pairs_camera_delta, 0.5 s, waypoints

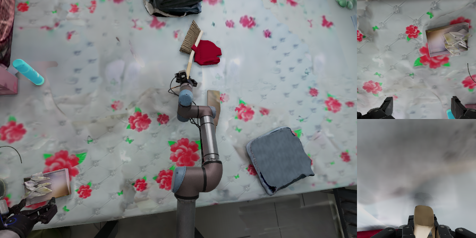R 55 -272 1337, 5 -54 84, -97 -22 -8, 27. L -483 283 708, -14 -25 96, -99 0 -15, 88. Camera 1242, 14 -25 -96

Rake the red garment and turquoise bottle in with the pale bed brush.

R: position x=+20 y=+1 z=+6 rotation rx=-2.0 ry=+3.7 rz=+14.5 grip=-27
